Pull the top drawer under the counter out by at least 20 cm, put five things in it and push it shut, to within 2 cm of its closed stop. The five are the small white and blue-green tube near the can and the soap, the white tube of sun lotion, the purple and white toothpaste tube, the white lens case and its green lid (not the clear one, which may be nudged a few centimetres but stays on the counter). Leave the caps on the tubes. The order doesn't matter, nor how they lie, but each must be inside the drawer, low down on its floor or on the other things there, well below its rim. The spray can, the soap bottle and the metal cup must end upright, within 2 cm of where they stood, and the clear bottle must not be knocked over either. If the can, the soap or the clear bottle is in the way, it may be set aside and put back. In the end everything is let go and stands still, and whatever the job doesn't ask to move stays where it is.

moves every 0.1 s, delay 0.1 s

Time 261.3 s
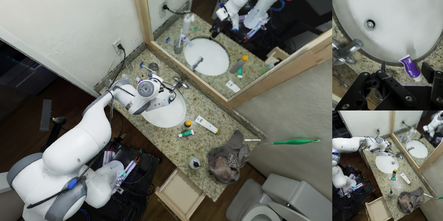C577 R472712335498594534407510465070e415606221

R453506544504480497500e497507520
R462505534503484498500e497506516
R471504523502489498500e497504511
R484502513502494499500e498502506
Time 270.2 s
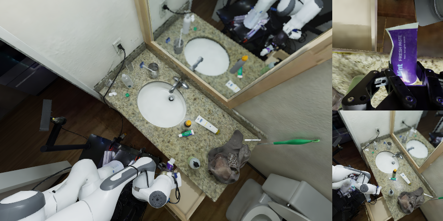C577 R505736206516597518423501564046e404601189

R510504468499508502490
R512509469499508502490
R513512471499509502490
R513514473499509501490
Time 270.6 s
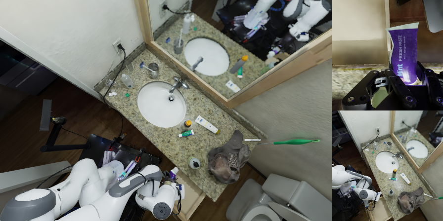C577 R509739192516598515432500573046e410602190

R514519477500506500490
R514523481
R515526483500501500490
R516528488
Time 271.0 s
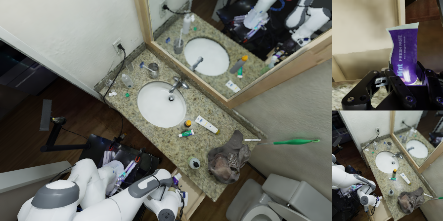C577 R515749181516598513438500578046e426605196

R515529491
R514531493
R511528495
R508523499
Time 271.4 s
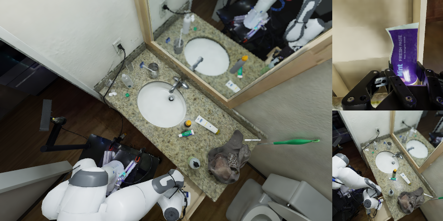C577 R520762178516598513438500578046e442611202

R506518500
R505515500
R504511499
R503509499
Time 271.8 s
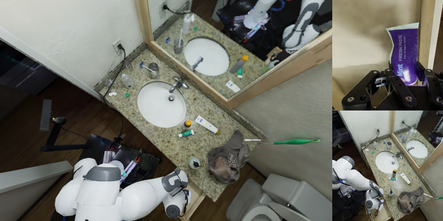C577 R521769178516598513438500578046e449616204

R502507500
R502507501
R502507501
R502507500
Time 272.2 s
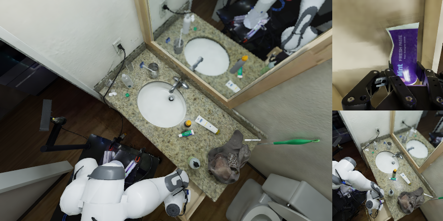C577 R521772178516598513438500578046e452618204

R501507499
R501504500
R502501501
R502499501
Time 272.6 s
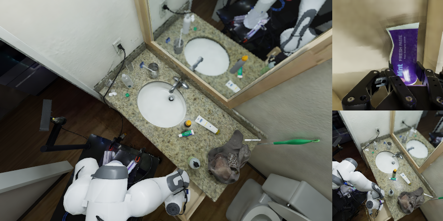C577 R521774178516598513438500578046e453619204

hold
hold
hold
R500500500500500500514
R500500500500500500512
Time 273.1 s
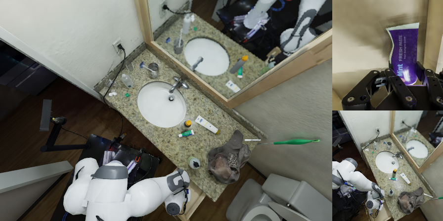C577 R522774178516598513438500578046e452619204

R500486500500500500512
R500472501500500500507
R500457513
R499453522
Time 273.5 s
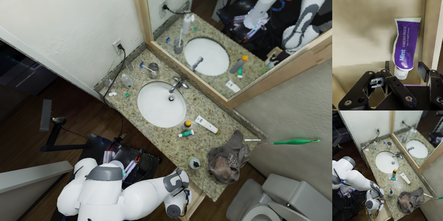C577 R523763179517598513438500578058e445614203

R495455530497497504500
R489458532495494506500
R484461534494494507500
R483462534494493506500
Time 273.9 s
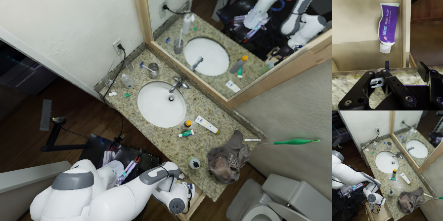C577 R521747192512599510433501574058e429606200

R480464534494493507500
R480466535494493506500
R484474528494494505500
R488482520495496504500
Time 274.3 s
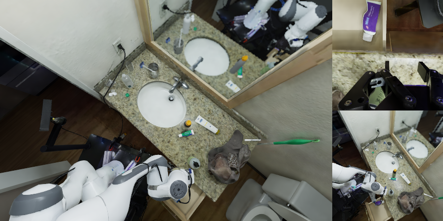C577 R513731209502600502424500565058e414602192

R494493507497498503500
R498497502
R500501498
R500501498
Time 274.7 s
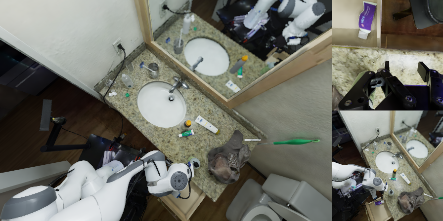C577 R511729210500600500423500564058e412602192

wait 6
R501499515500499499500e502500503
R502497557499495498500e508500515
R494496615497490498500e515502532
R471499664497487498500e517504550
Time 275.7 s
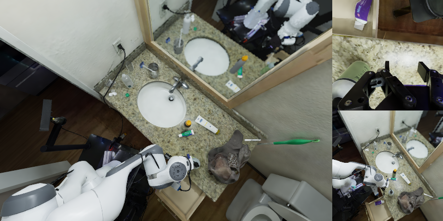C577 R511727234502600498418503556058e414602197

R476501602498493499500e510503533
R450503606500491499500e502505532
R407503634502485500500e493507540
R407505628501488500500e493507538
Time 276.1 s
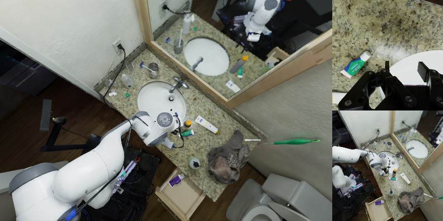C577 R495728278505600498410505543058e416604210

R391513603500491502500e490510541
R399508571502489503500e485509530
R396504565501492503500e484506524
R410508540499495502500e486507520
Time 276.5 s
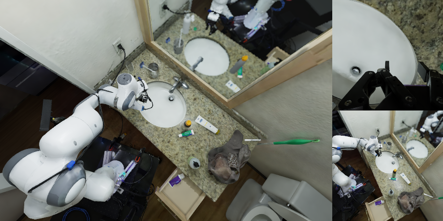C577 R434733328502600499403502525058e411607226

R466503516501496502500e496504509
R459501516501497502500e493502507
R485501504
R514499498
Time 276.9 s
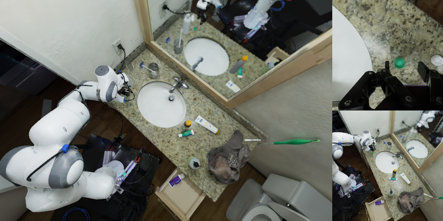C577 R424733333500600500402500521058e407609231

R503499499
R493499501
R498499500
hold
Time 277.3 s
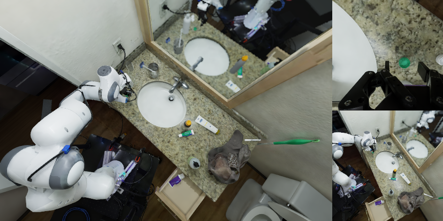C577 R426733332500600500402500521058e407609231

hold
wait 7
R496512509
R492524517
R493525519
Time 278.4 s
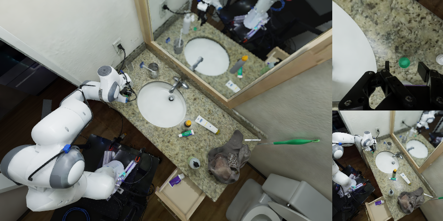C577 R424737335500600500402500521058e408610234

R497526513
R499526507
R499522505
R499514504
